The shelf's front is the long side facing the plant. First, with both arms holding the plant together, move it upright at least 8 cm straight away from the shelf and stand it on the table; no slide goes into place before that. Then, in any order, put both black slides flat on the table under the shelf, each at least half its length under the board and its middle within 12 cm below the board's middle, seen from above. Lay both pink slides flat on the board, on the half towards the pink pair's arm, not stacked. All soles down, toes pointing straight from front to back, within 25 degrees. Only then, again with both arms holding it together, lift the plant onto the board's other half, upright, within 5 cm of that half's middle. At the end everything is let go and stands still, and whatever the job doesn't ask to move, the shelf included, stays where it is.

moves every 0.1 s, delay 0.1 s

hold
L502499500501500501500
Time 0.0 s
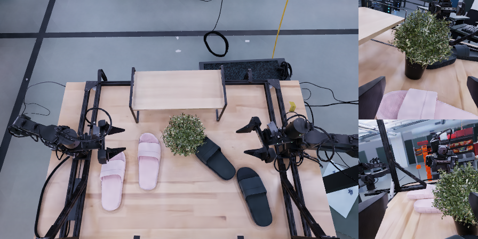C566 R553707317402491483481520596080 L446718324597519515519478404080

L505499499502501502500
L508499499503501503500
L511500498504502504500
L514500498505502505500
L517501499505502506500
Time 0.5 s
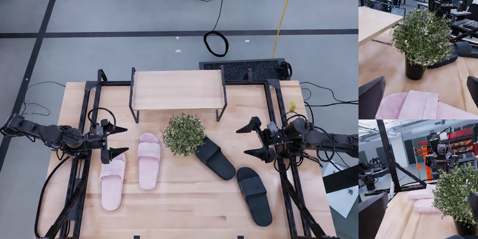C566 R553707317402491483481520596080 L450718324596523514518483403080

L519502498505503506500
L521505500505503507500
L524507501505504507500
L525511503505504507500
L526513504504504506500
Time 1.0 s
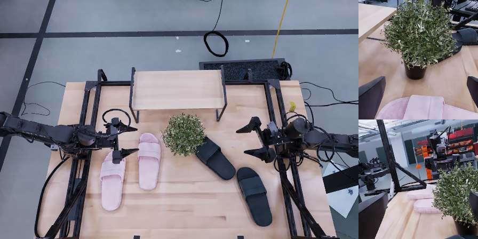C566 R553707317402491483481520596080 L460720324594533512515492401080

L526516505503504506500
L525517507503503506500
L522519508503503506500
L520520509502504505500
L518520510501503505500
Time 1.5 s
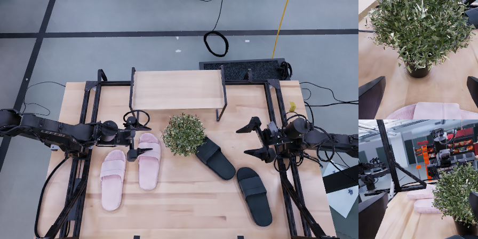C566 R553707317402491483481520596080 L473731328589544508510499400080

L515518508501503504500
L511515506501502503500
L507512505
L505507503500501501500
L502503502
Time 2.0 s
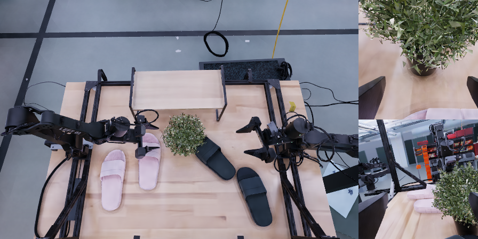C566 R553707317402491483481520596080 L477737331588548506507499400080

hold
hold
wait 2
R499500500
R497502502501501498500
R494504504502502496500
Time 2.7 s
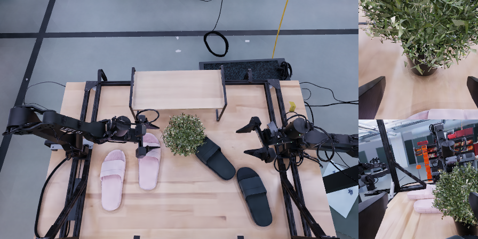C566 R553707317402491483481521596080 L478738331587548506507499400080

R492505505503502494500
R489507507503503493500
R486509508504504491500
R483512509505504490500
R481515511505504489500
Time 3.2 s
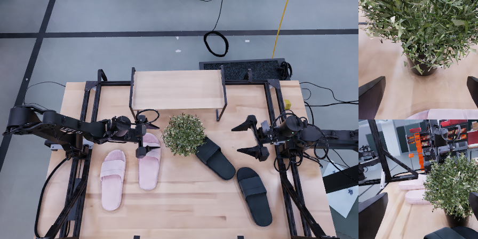C566 R547710320401504488489518598080 L478738331587548506507499400080

R479519512505504488500
R478521513505504488500
R478524513505503487500
R479526513505503487500
R480527512506502488500
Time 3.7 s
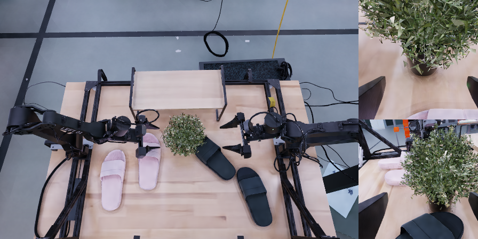C566 R537721326404527495498511599080 L478738331587548505507499400080

R482529511505502489500
R484528511505502490500
R487526509504501491500
R489522508503501492500
R493517506502501494500
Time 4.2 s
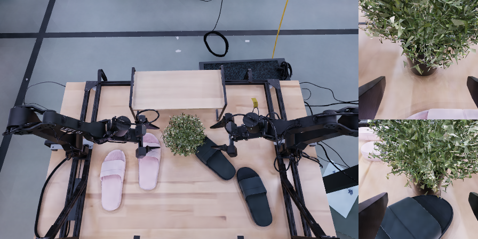C566 R530735331411545500502503600080 L478738331587548505507499400080

R496511504501500497500
R498505501
hold
hold
hold
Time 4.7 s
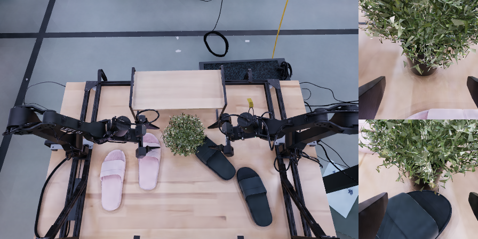C566 R528739333412548501502501600080 L478738331587548505507499400080

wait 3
R495502501 L506503500
R489504501 L511505500
R486505501 L514505500
R488505500 L511505500501501500500
R488505501 L512504501
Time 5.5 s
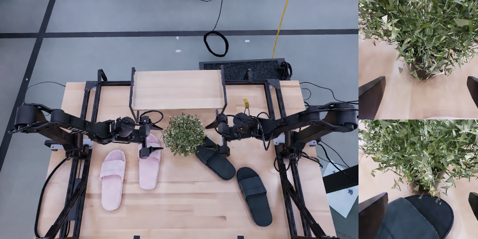C566 R524741333412548501502501600080 L481740331587549505506500400080

R488506500 L513504501
R487505500 L513504501
R489505500 L511504501
R493502500 L507502501
R494502500 L507501501
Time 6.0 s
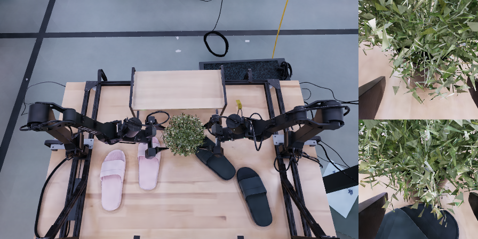C566 R518743333412548501502501600080 L487742332587549505505500400080

R493503500 L508502501
R492504500 L509502501
R492503500 L508502500
R493503500 L507502500
R494503500 L506502501
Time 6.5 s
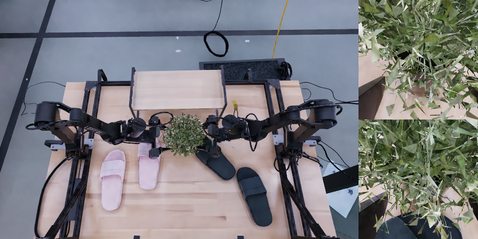C566 R515744333413548501502501600080 L490744332587549504505500400080

R495503500 L506502501
R497502499 L504501501
R497501500 L503500500
R496501500 L503501501
R496502500 L505501501
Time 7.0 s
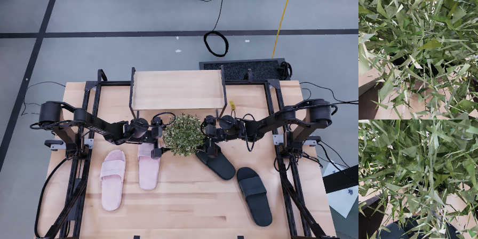C566 R512745333413549501502501600080 L493745332587549504505500400080

R497502500 L505501501
R497502500 L504501501
R496502500 L504501501
R496501500 L504501501
R496501499 L504501500
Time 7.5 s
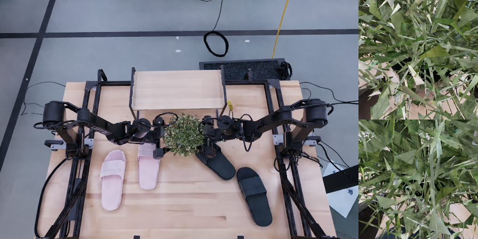C566 R510746333413549501502501600080 L495746332587549504505500400080

R496502500 L505500500
R497502500 L504501501
R497502499 L504501501
R498501499 L503501500
R498500500500500501494 L502499500500500499494
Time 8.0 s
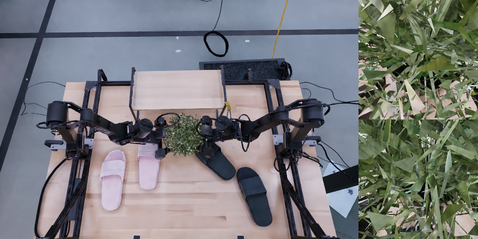C566 R509747333413548501502501600080 L496746332587549504505501400080

R499501500500500500494 L501500501500500499494
R500501500500500500488 L500500501500500500488
R500500500500500500488 L500500500499499500488
R501501500500500500488 L501499500500500500488
R500500500500500500488 L501499500500500500488
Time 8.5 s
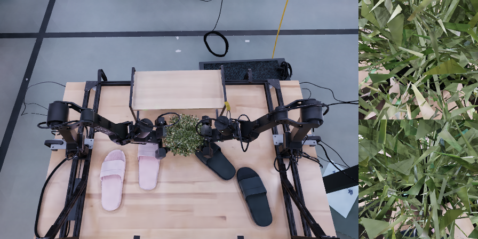C566 R509747334412548501502501600067 L496746332587549505506500400070

R500501500500500500488 L500499500500500500488
R500500500500500500488 L500500500500500500494
R500500500500500500488 L501499500500500499494
R499499500500500500488 L501499500500500499494
R499499500500500500488 L500499500500500500504
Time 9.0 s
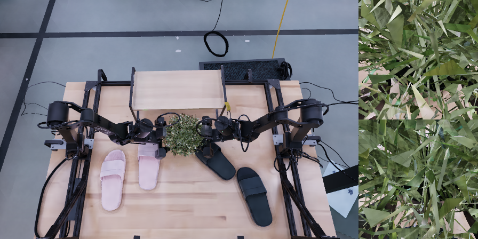C566 R509747333413549501502501600060 L496746332587549505505500400069

R499498500500500501488
R499498500500500501488
R499499500500500501488
R498497500501500501488
R498497500500500501488 L502499500
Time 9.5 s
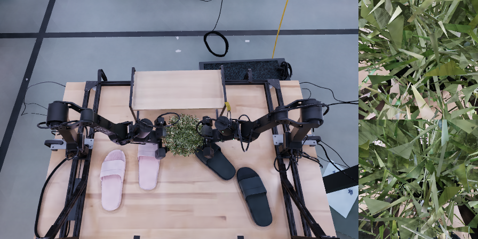C566 R509748333413549501502501600053 L496747332587549505505500400069

R497498500500500501488 L502499500
R497497500500500501488 L502498500
R497497500500500501488 L502498500
R497496500500500502488 L502498500
R497496500500500501488 L502498500
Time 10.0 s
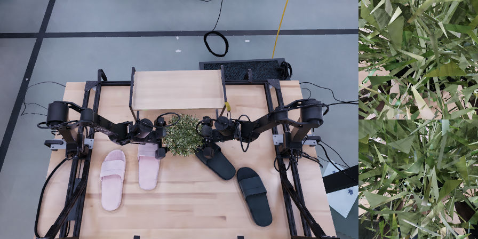C566 R510749333413550501502501600049 L496747332587549505505500400069

R497496500501500501488 L502498500
R496495500501500502488 L502498500
R496492499501499503488 L502498500
R498495500501500502488 L502498500
R496490500501500504488 L502498500
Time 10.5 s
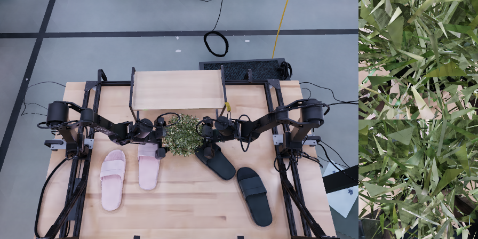C566 R511749333414551501502502600041 L496747332587549505505500400069

R498494499501500503488 L502498500
R497495500500500502488 L502499500
R496491500500499502489 L502495500
R495487500501499502491 L502492500
R495484499501500502493 L502489499
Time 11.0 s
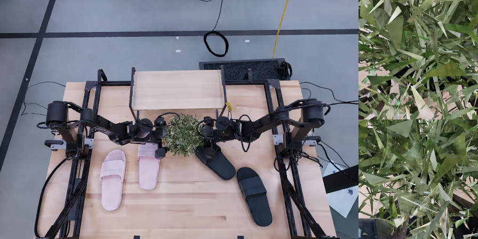C566 R511749333414552501503502600032 L496746332587550505505500400069

R495482498 L502487498
R496483493500500503500 L503488493
R496486488500500503500 L503490488
R496489491500500503500 L503493491
R495490491500499503500 L502495492
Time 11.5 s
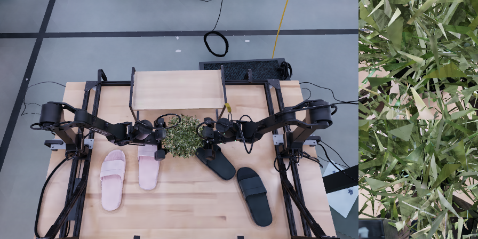C566 R511746330415553502503501600029 L496743329586550505505501400069

R496491488500499503500 L502495489
R495491487500500503500 L503496487
R496492487500500503500 L503496487
R496492486500500503500 L502496486
R496491485500500503500 L503496484
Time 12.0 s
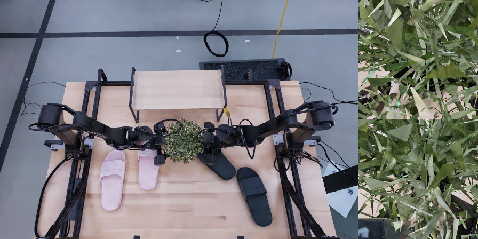C566 R511745325415552502502501600029 L496743324586550505505501400069

R496492490500500503500 L503496490
R495492490500500503500 L503496490499499498500
R496492488 L502497488
R496491485500500503500 L503496485
R495491487499500503500 L503495487
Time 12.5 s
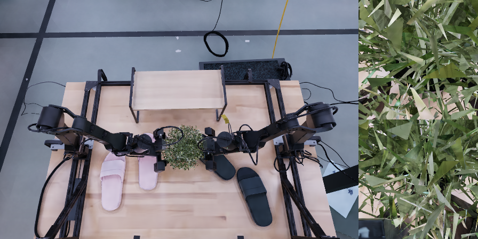C566 R511745318415552501502500600028 L496743317587550505505501400069

R495492487499500503500 L503496488
R495492486500500503500 L502496486
R496492485500500503500 L503496486
R496492486 L503496487
R496492487 L503497487
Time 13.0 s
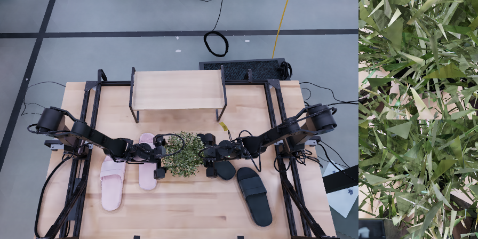C566 R511745312415552501501500600028 L496742311587550505505502400069

R495492486499500503500 L502496486499500499500
R495492485 L502496485
R495492486 L503496487
R496492486 L503497487
R496493485 L503497486
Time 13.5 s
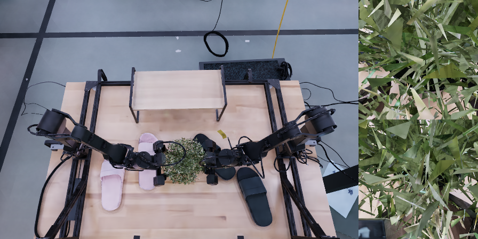C566 R512745304415552501501500600028 L496743303586550505504502400069

R495492485 L503496485
R496492487 L503496487
R496492486 L503496487
R496492485 L503496486498499499500
R495493485 L503496485
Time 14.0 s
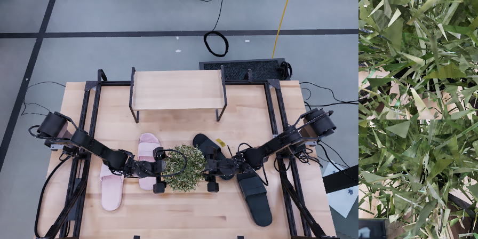C566 R512745297414552501501499600028 L496742296587550504504502400069

R495493487 L503497487
R495492488 L503496487
R495492487499501503500 L503496487
R496493487499501502500 L503496488
R496492489499501502500 L503496489
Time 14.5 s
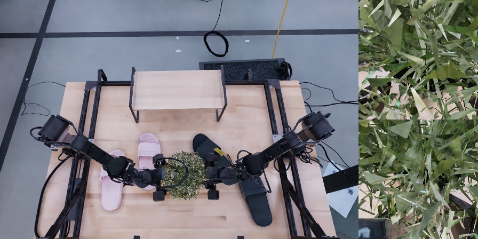C566 R512745290414552501501499600028 L496743289586550504504502400069

R496493490499501503500 L503497491
R495494491498501503500 L503497491
R495494492498501503500 L503497492
R495493492 L503497492
R496494493 L503497494
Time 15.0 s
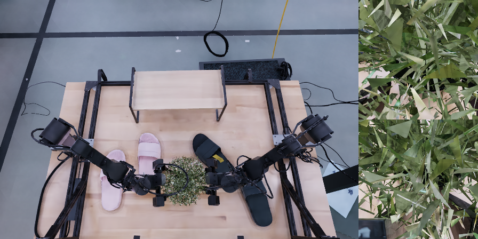C566 R512746286414552501501499600028 L496743285586550504504501400069

R496493496 L503497496
R496493497 L503497497
R496495496 L503499497
R495496496 L503499496
R495495497 L503499497
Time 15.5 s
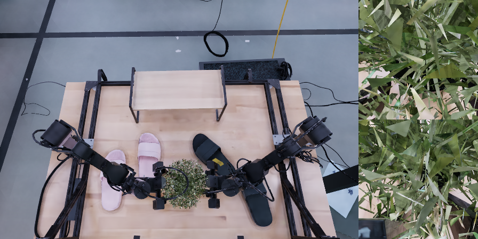C566 R512746284414551501501499600028 L496744283587550504504502400069

R495495497 L503499497
R495494497 L503498497
R496495497 L503498497
R496494498 L503498498
R496495499 L503499500
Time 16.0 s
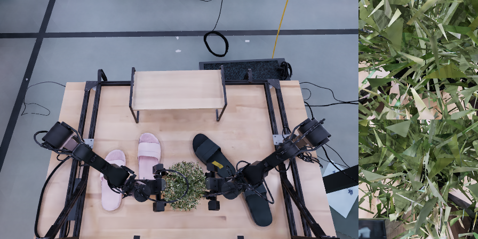C566 R512747282414551501500499600028 L496745281587550505504502400069

R496496499 L503500500
R496497500 L503500500
R495497500 L503501501
R495497500 L503501500
R495497500 L503501500
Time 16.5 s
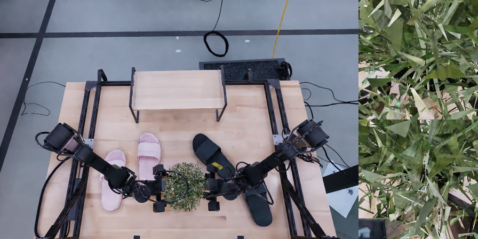C566 R512749282414551501501499600028 L496746281587550504504502400069

R495496500 L503499501
R496495500 L503498501
R496494500 L503498501
R495494501 L503498501
R496495501 L503498501
R496494501 L503498501
R496495500 L503498501
R496495501 L503498501
R497495501499501501540 L503498501499499499490
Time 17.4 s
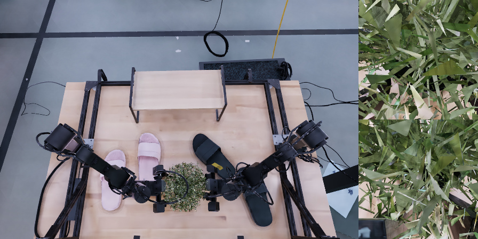C566 R512749282414551501501499600028 L496747281587549505504501400069

R498494501499501502540 L503498501
R497494501499501502540 L503498501500500499514
R499498500500500501521 L501499500500500500512
R500500500500500500509 L499499500500500500509
hold
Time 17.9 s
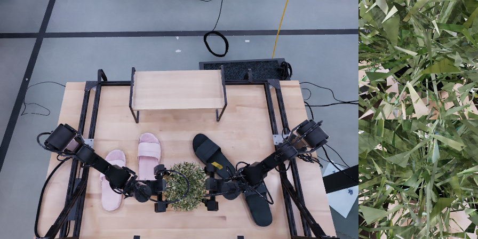C566 R511747282413548502502501600078 L498746281587548505505501400078

R503497500 L495498500
R506494499 L492495500
R511491499 L487493500
R515489499 L483491499
R520487500 L478489499
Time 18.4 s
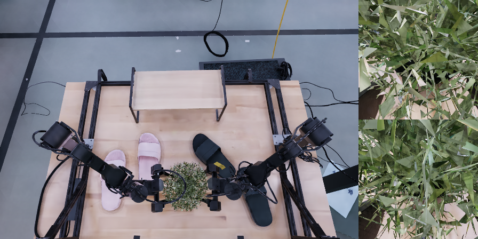C566 R515744282413548501502501600079 L493743281588548505505501400079

R523485500 L476487500
R524484500 L475486500
R524484499 L475485500
R521486499500501499500 L478487499
R519487498499502498500 L481489499499500501500
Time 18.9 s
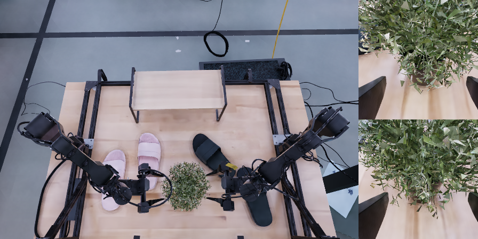C566 R526736281413549502502500600079 L481736280588548505505501400079

R510493498 L489494500
R503498499 L496498501
hold
hold
hold
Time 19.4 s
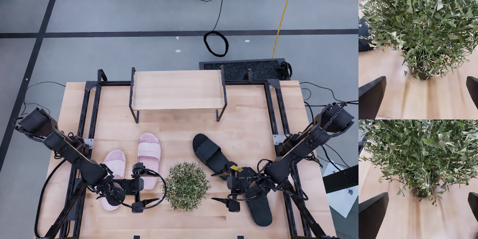C566 R528734281413550503504502600079 L479734280587548504505500400079

R505497499500501499500
R509494498499503498500
R510492496499504498500
R509493497499504498500
R505496498
R502498499
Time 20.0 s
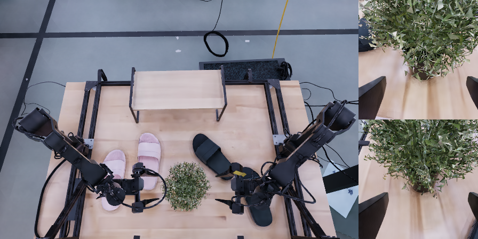C566 R532732280415552506509502600079 L479734280587548504505500400079

hold
hold
L501501502
L502503510501500502500
L504505521501501505500
L504507531500502507500
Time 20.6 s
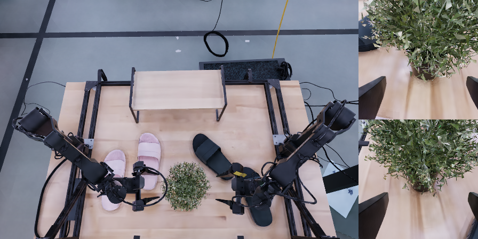C566 R532731280415552507509502600079 L480735284586551505505501400079

L502510538499502509500
L499510543498502509500
L495511546498503509500
L490510546496504509500
L485508542495504507500
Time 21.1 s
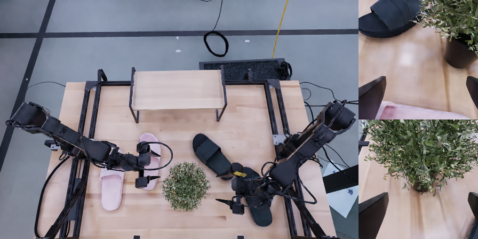C566 R532731280415552507509502600079 L478740306577564499501496400079

L482507538493504506500
L480505534493504504500
L480502528493503502500
L481502522493503500500
L484501516494502499500
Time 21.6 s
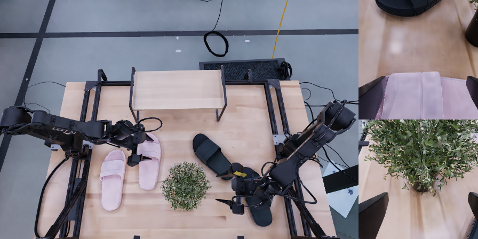C566 R532731280415552507509502600079 L468742321573567486497483401079

L488500511496501499500
L493499505498502499500
L497500503
hold
hold
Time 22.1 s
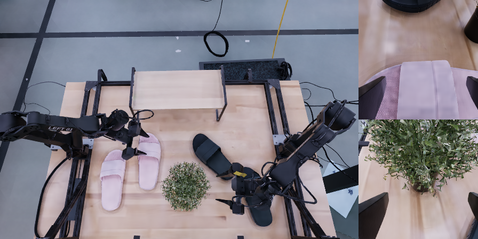C566 R532731280415552507509502600079 L465741324574565482495479402079

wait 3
R500502501
R502505501498502498500
R505512503496505494500
R507518504495507490500
R510521506494510488500
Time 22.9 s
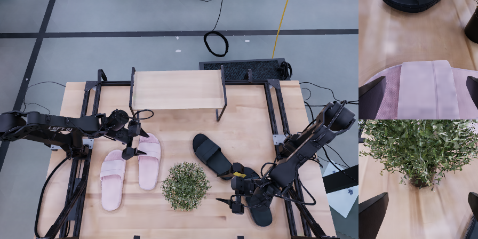C566 R534735281419558509515506599079 L465741324574565482495479402079

R513523508493512487500
R515524511493515487500
R518523513494517486500
R520521514495519487500
R521519515495520487500
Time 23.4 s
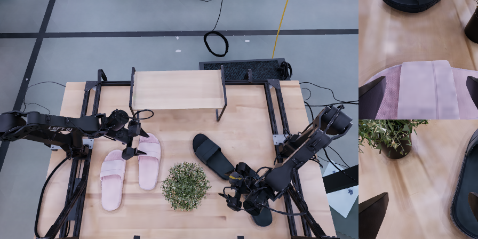C566 R542746287439576522543509590079 L465741324574565482495479402079

R522516516497521488500
R521511515498520490500
R519508513500518492500
R516506512500515494500
R512503509501512495500
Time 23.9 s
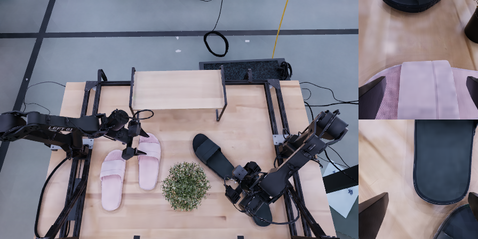C566 R552751294461585536571502571079 L465741324574565482495479402079

R507502505501507497500
R503501502
hold
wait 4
R498504502 L501504498
R495508504 L502509496
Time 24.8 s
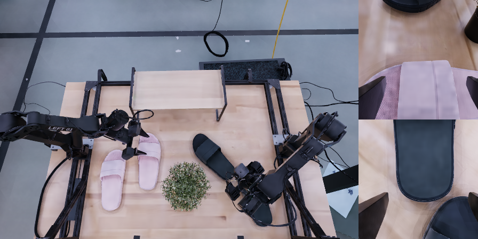C566 R554752295465585539575500566079 L465742324574565482495479402079

R493509505500501500500 L503513496
R494510505 L503513497
R495510506 L503512498
R495510507 L502512498
R495509506 L502511498
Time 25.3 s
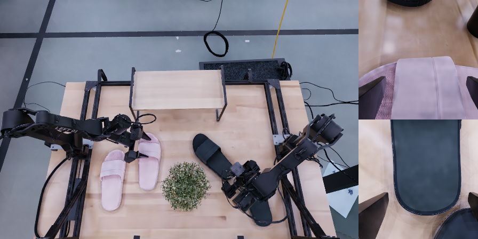C566 R551756298466585540576500565079 L466747322574565482494479402079

R495509505 L502510498
R496508504 L502508499
R496507505 L502506499
R496505504 L501503499
R497505503
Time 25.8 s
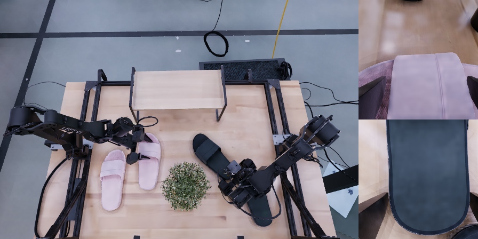C566 R549760301466585540576500565079 L467751322574565482494480402079

R499503502
hold
R500500500500500501460 L499501500500500501460
R500500500500500501460 L499501500500500501460
R500500500500500500460 L500500501500500500460
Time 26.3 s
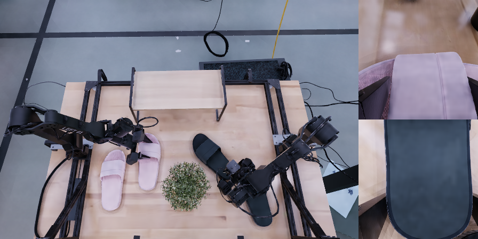C566 R549761301465585540575500566075 L467751322573566482494479402069

R500500500500500500460 L500500501500500500460
R499500499500500500460 L500501500500501500460
R500497500 L500494500
R499493500 L500488500
R500490500 L500482500
